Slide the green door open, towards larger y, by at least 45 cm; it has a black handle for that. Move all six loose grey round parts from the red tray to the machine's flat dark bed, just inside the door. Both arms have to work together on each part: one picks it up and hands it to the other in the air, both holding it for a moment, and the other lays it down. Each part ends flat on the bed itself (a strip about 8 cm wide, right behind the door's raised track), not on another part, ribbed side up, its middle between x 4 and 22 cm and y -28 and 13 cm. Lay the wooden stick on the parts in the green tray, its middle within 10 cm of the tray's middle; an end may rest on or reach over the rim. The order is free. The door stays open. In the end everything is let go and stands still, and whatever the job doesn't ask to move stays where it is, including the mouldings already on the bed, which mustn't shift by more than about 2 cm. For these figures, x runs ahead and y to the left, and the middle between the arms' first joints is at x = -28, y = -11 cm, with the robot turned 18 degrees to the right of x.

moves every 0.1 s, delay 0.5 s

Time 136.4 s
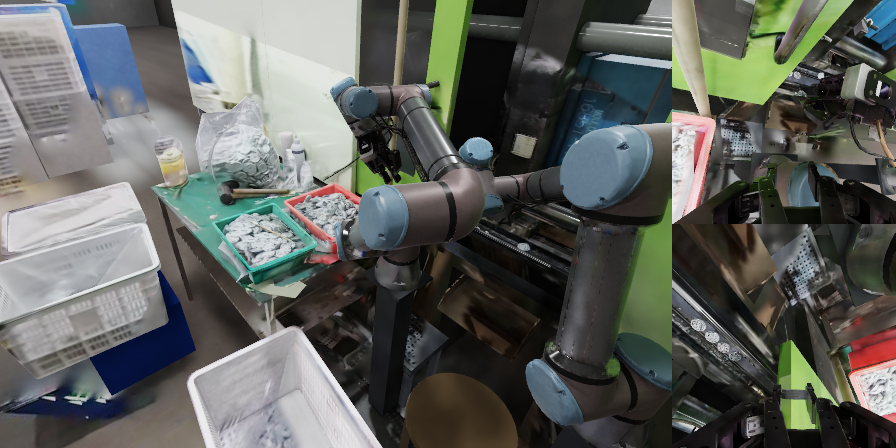C534 R592656514498581559400504492029 L548630500550586490560458432037

R573526491501541500490
R562521491501535499490
R550518491501528499490
R536513492501520499490
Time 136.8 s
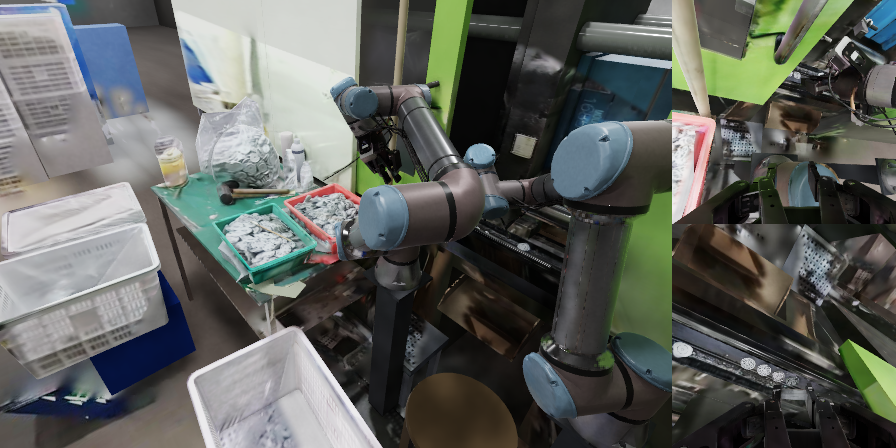C534 R616666515521585549408501538029 L548630500550586490560458432037

R523509495501513499490
R514506496500507499490
R507505497500504500490
R504504498
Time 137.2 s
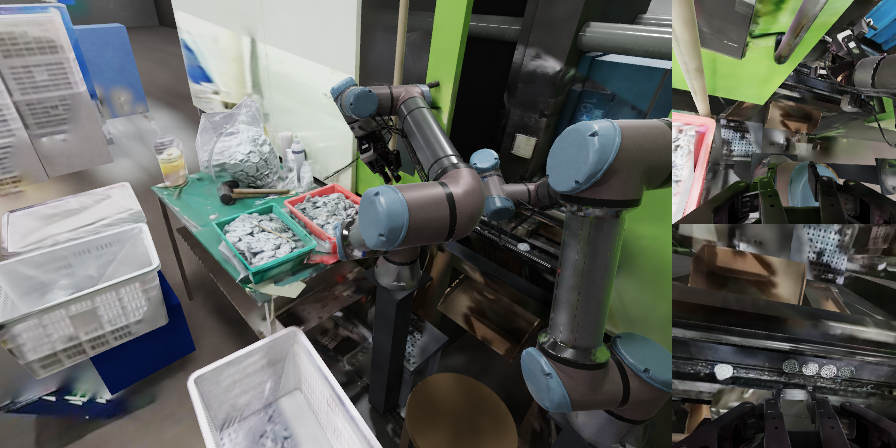C534 R632671514535585540424500565029 L548630500550586490560458432037

R502503498
R501503499
R500503499
R500502499
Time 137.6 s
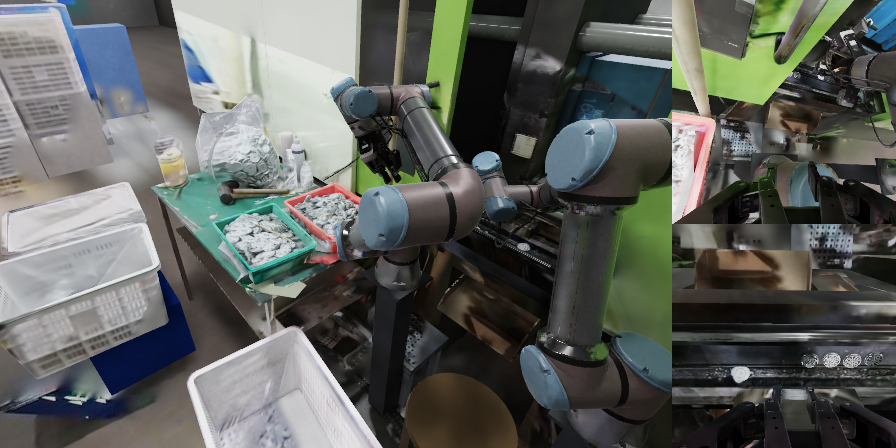C534 R640674512542584535436499577029 L548630500550586490560458432037

hold
hold
hold
hold
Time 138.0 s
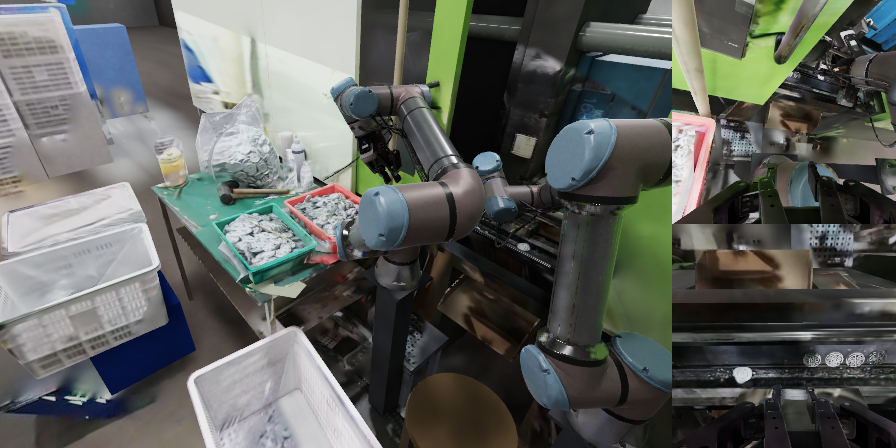C534 R641674512542584535437499578029 L548630500550586490560458432037

hold
L499502502
L494508509500500502500
L487517518500499504500
L479528529501499508500
L470540540501499511500
L462551548501499514500
L455562554502498516500
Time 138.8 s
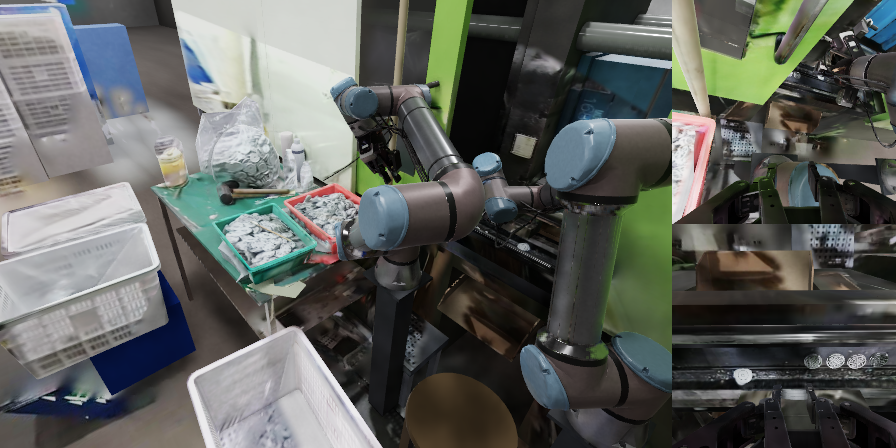C534 R641675512542584534437500578029 L548630500550586490560458432037

L450570557502498518500
L446576557502497519500
L443579554503497520500
L443580549503496521500
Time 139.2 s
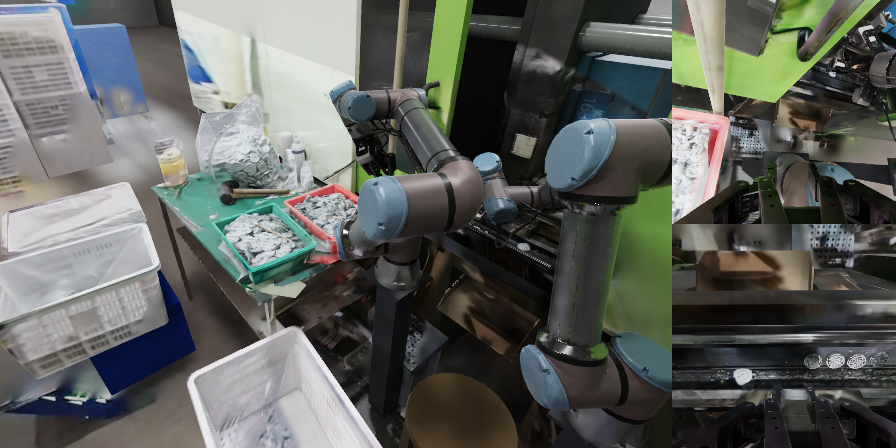C534 R641675512542584534437500578029 L544636506545589491562461432037

L444578543503496521500
L446574536503495521500
L450568529503495519500
L455560523503496517500
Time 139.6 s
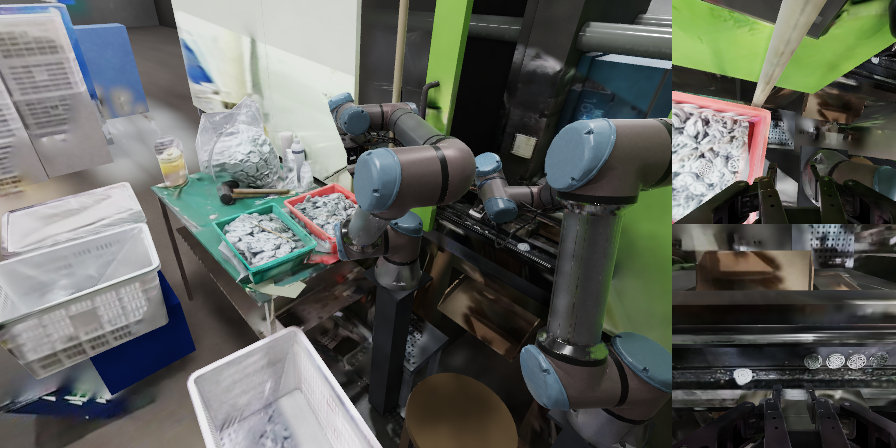C534 R641675512542584534437500578029 L532651520532595493568472433037

L461551517503496515500
L469541511503497512500
L477529507502498509500
L485518504501498506500
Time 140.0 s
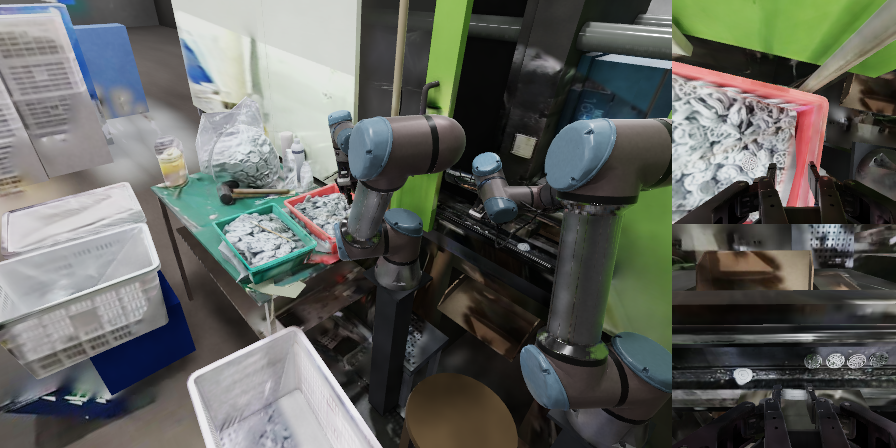C534 R641675512542584534437500578029 L519670531515599496574486434037

L492510502501499504500
L496505501
L498503500
hold
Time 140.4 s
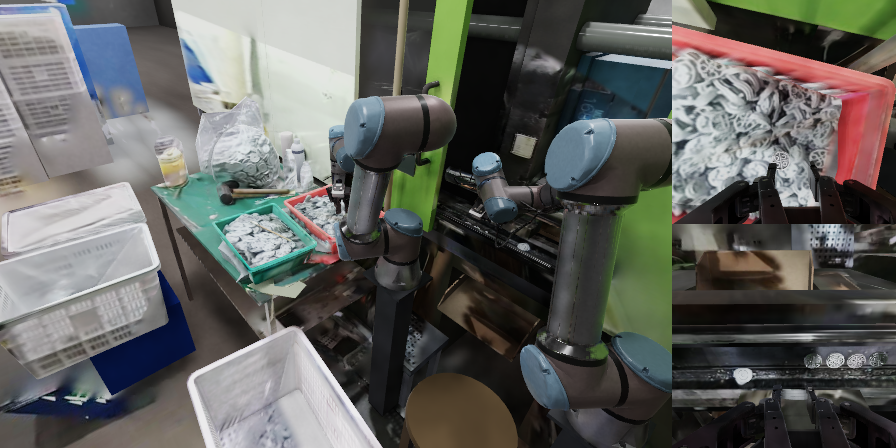C534 R641675512542584534437500578029 L509683536503600499577497437037

hold
hold
hold
hold
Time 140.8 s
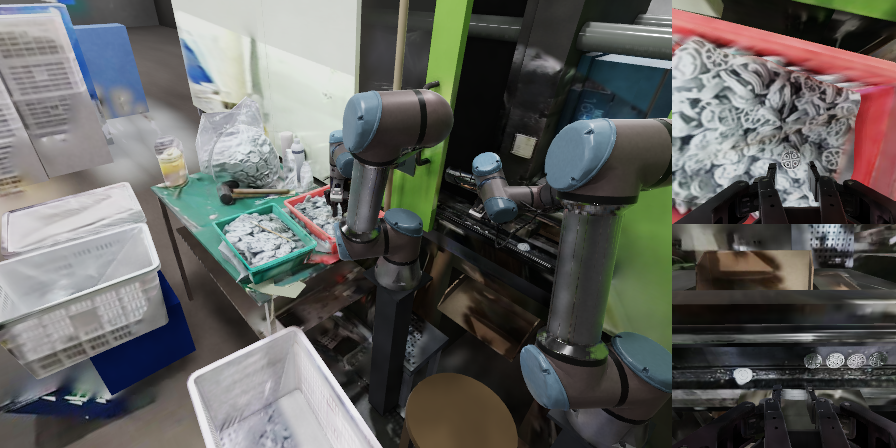C534 R641675512542584534437500578029 L506686536499600500578501438037

hold
R502506501 L500505500
R503511503 L500510500
R505516504 L500516500
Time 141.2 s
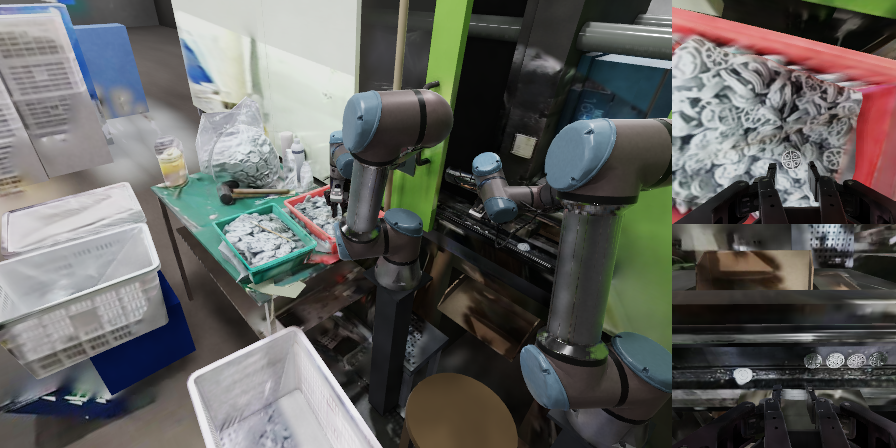C534 R641675512542584534437500578029 L506687536498600500578502438037

R506521504 L500519500
R506522505 L500520500
R507523505 L500520500
R507523505 L500517500
R507524505 L500515500
R507524505 L500512500
R507524505 L500511500
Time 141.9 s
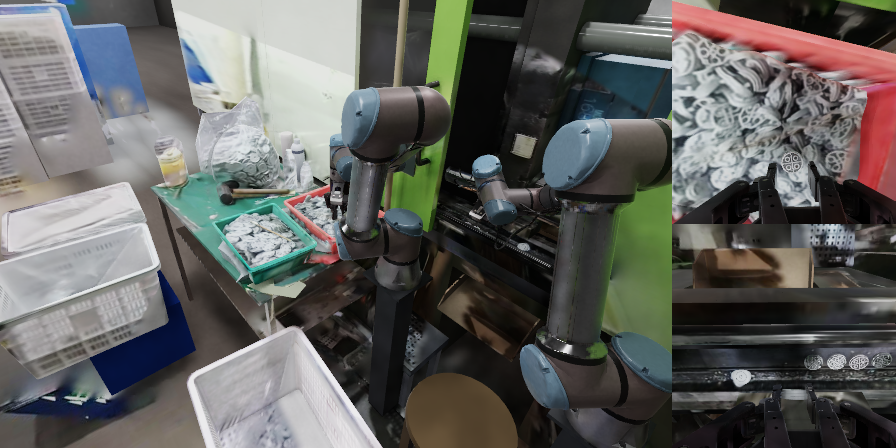C534 R642677513542584535437499578029 L506690536498600500578502438037

R507524505 L500509500
R507524505 L500507500
R506522504 L500505500
R506520504 L500503500
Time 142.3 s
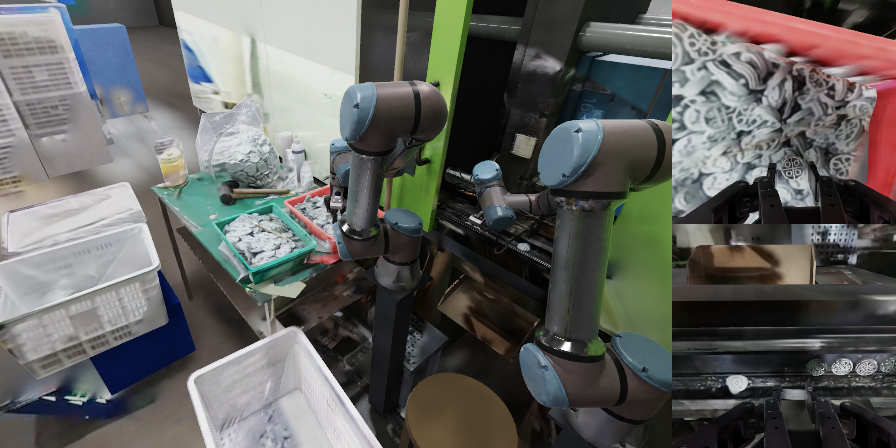C534 R644682514542584535437499578029 L506694536498600500578502438037

R505516503 L500502500500500501481
R505514503 L500501500500500501481
R504511502 L500500500500500501481
R503509502
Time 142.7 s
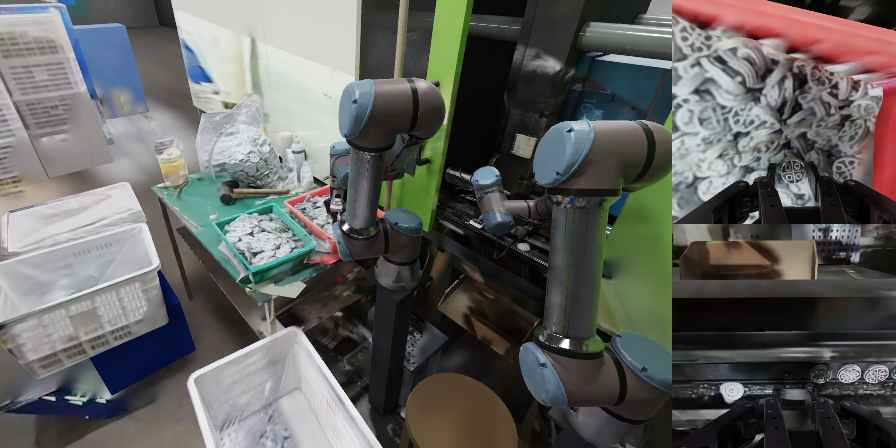C534 R645688515542584535437499578029 L506697537498600500578502438037

R502506501 L500500499500500500491
R501504501 L500500499500500500491
R501503501500500500514 L500497499500500500491
R500502501500500500508 L500494499
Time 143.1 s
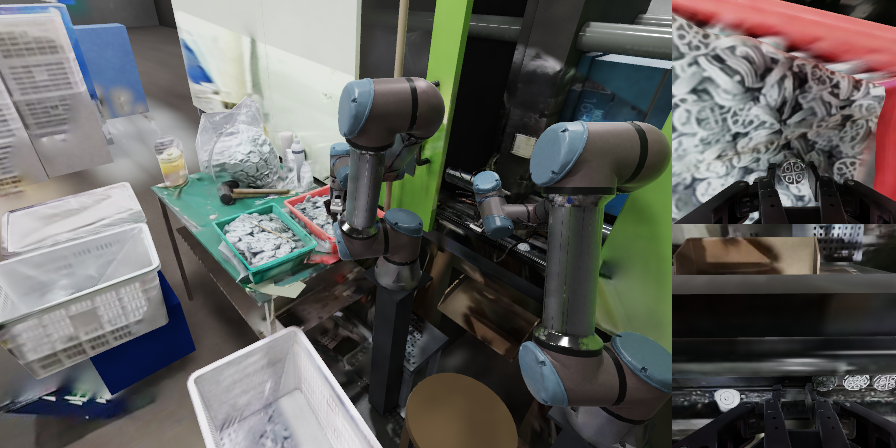C534 R647691516542584535437499578029 L506697537498600500578502437033

R500501500500500500508 L500489499
R500501500500500500508 L500484500
L500479501
L500477501
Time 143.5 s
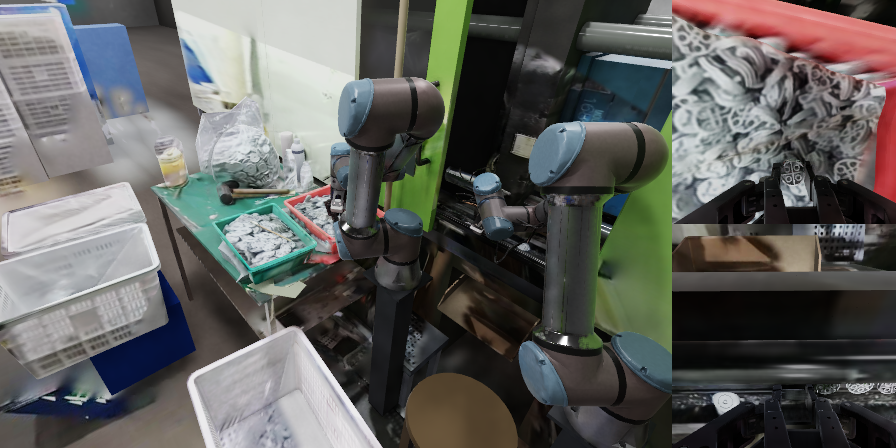C534 R647693517542584534437500578029 L506697537497600500578502437028

R499498499 L501475501
R498495498 L501475501
R496491496 L504476500500500498490
R493486494 L507478500
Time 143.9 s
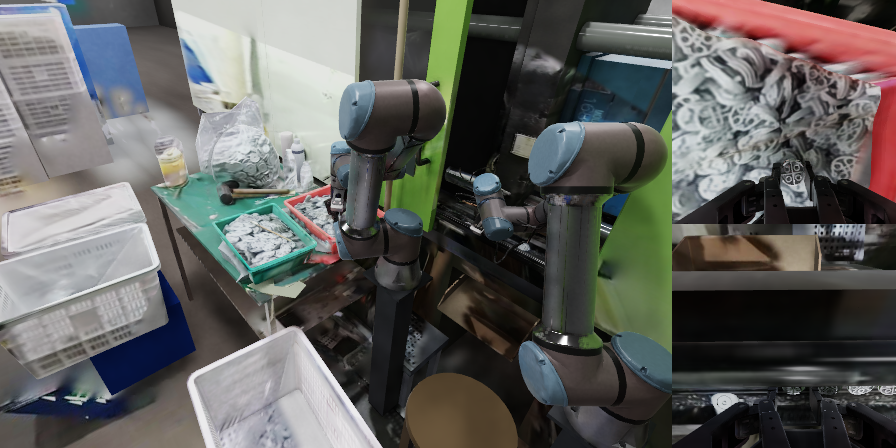C534 R647693517542584534437500578038 L506696536497600500578502437028

R492482493 L511479499500501496490
R492480493 L514480498500501495490
R492479493500500500513 L516481497499501494490
R493479494500500500513 L517481497499502494490
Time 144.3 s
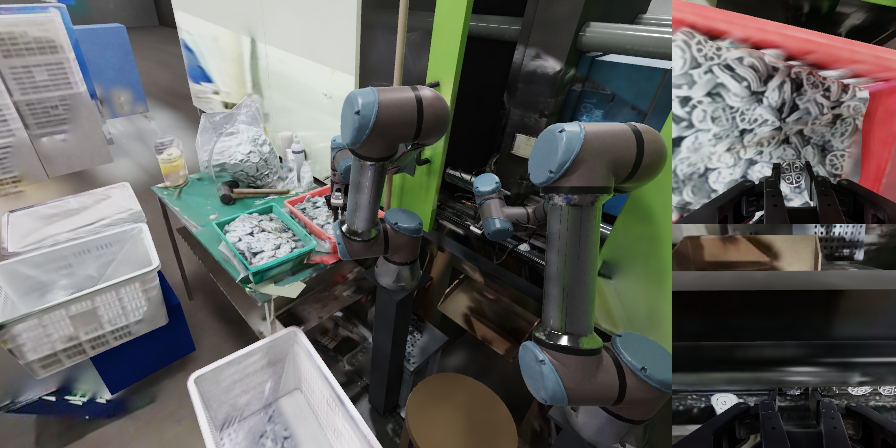C534 R647693517542584534437500578037 L506690536497600500578502437028

R493478494500500500513 L517482496499502494490
R493478494500500499513 L517482496500502494490
R493478494 L517482495500501494490
R493477495 L517482495500501494490
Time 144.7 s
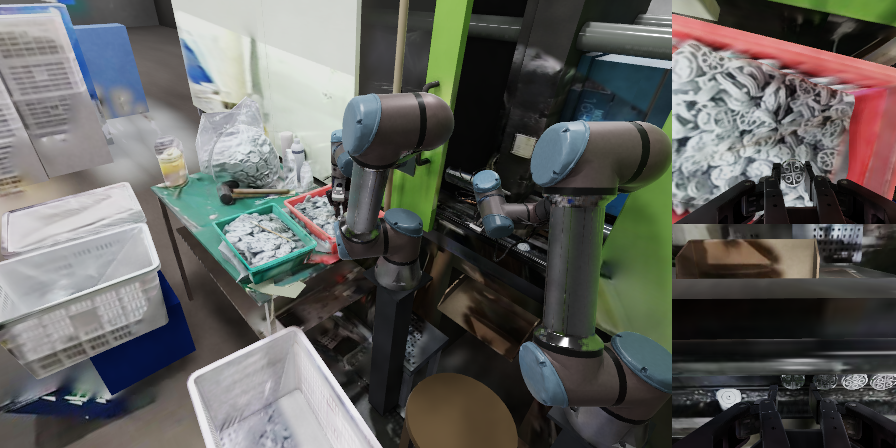C534 R646690515542584534437499578037 L508685536500600500578500437028

R494477495 L517482494500501495490
R494477495 L517481494500501495490
R494477495 L517481494499501495490
R493477495 L517481493499501495490
